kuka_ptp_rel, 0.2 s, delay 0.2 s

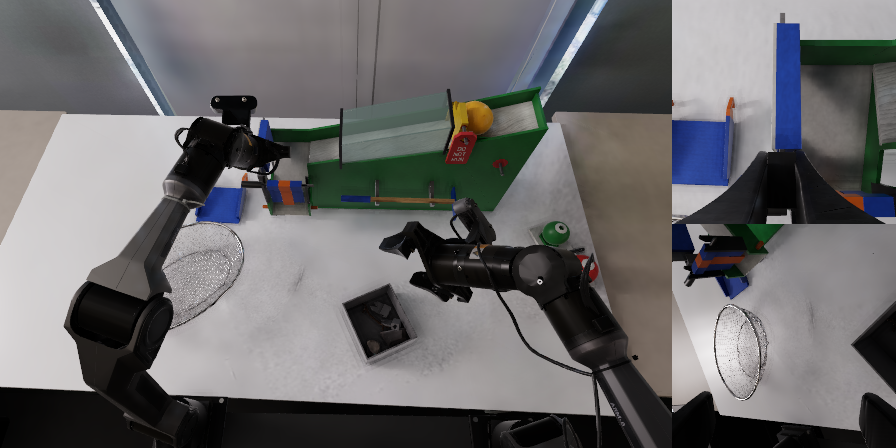R joints 23 70 -60 40 56 35, 246 -78 281, 29 65 -70, -35 -61 -71, 82. L joints -17 104 -97 9 55 -22, 473 206 244, 55 1 -84, 2 -100 0, 14. Camera 3 0 875, 46 5 -89, 6 -100 -2

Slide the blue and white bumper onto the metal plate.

R: GRIP(82.9)
L: PTP_REL {A1 0.00, A2 0.01, A3 0.23, A4 0.03, A5 -0.24, A6 -0.07}
L: GRIP(0.0)
